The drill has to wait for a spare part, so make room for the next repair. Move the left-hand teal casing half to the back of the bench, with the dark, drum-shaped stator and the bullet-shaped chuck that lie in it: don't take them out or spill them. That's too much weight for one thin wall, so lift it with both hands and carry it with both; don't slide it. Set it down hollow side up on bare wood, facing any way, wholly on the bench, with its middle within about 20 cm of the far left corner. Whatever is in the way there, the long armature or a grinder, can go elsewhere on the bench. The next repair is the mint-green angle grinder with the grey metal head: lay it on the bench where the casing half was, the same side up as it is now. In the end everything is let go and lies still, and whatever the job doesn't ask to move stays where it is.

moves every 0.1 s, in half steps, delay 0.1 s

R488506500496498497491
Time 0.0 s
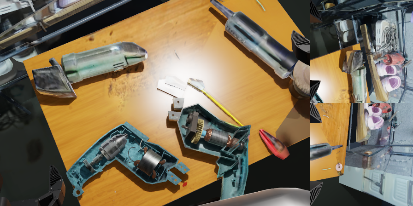C577 R567660328458558569585499553094e601647212 L438690265488555583599502514095e463627135

R476510500495494495491
R447520499489488490492
R428530496484484487500
R399536496481478483500
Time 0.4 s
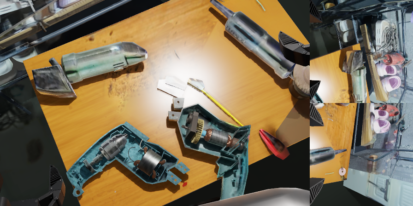C577 R558664327457566561581498559085e603647221 L438690265488555583599502514095e463627135

R389546498483474483500
R425526500486484488500
R428530496480486485500e560432642
R408540495473484477500e553408695
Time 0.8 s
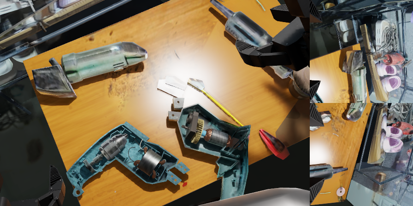C577 R542671327455574550573497569085e605646239 L438690265488555583599502514095e463627135

R379548494470474471500e521404728
R358550491467464466500e479402742
R347554491473452467500e460398731
R348558497482444471500e446394706
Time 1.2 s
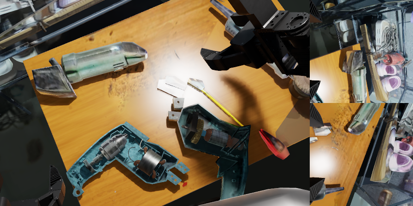C577 R520679324455583532559501581085e604638261 L438690265488555583599502514095e463627135

R368562505496440477500e446400657
R378564502504440487500e441422610
R383562497507440493500e432446578
R390556494507444497500
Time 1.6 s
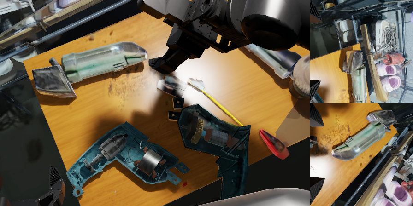C577 R491692325452587512517496598085e590623287 L438690265488555583599502514095e463627135

R393554495506446499500
R393554499506446499500
R407548501507454497500
R420542503507462497500
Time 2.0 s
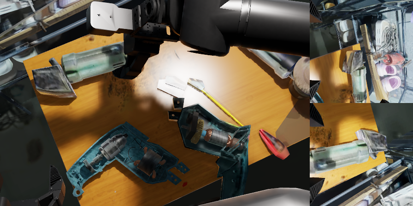C577 R472700323450587498485493599085e576620294 L438690265488555583599502514095e463627135

R447530503504474499500
R467520505502484498500
R487510506500494500500
R495502503e495508495
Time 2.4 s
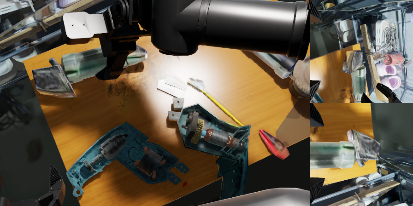C577 R463704324451587493471491595085e565619295 L438690265488555583599502514095e463627135

hold
hold
hold
hold
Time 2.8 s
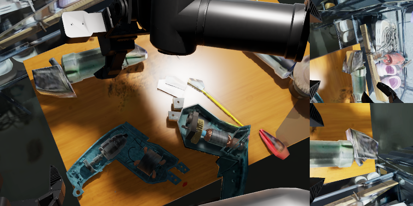C577 R464704324451587493472491595085e564620294 L438690265488555583599502514095e463627135

R498508502
R495516503
R489532504500502500500
R485546504
R486556502
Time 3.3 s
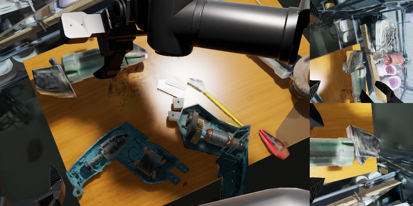C577 R462710325451587494472491596085e560622292 L438690265488555583599502514095e463627135

R486556502500502500500
R488554500
R488548498
R492536501
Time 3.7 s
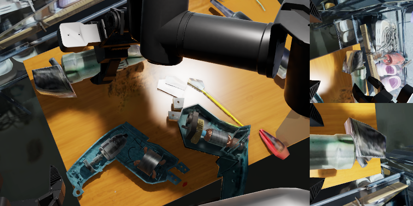C577 R459720325451587494473491596085e553625289 L438690265488555583599502514095e463627135

R496524501
R498510500500500500460
R498504498500500500460
R498500500500500500460
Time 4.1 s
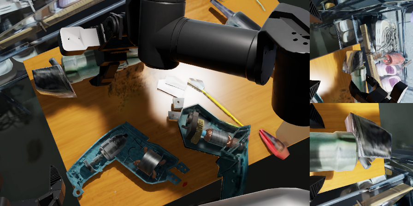C577 R458723325451587494473492596063e550627287 L438690265488555583599502514095e463627135

R498500500500500500460
R498500500500500500460
R498500500502500500460
hold
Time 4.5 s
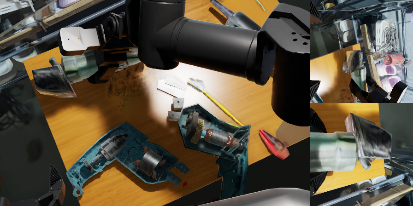C577 R458723325451587494474492596064e550627287 L438690265488555583599502514095e463627135

hold
R494494499
R490488500500500502490
R486470502
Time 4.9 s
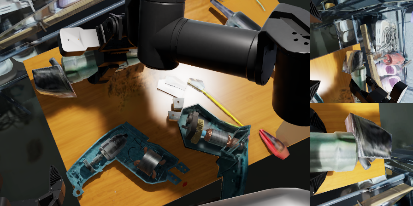C577 R458723325451587495474491596064e551626288 L438690265488555583599502514095e463627135

R481452503499498506490
R475432504501498508490
R468418507503498509490
R471428505501498508490
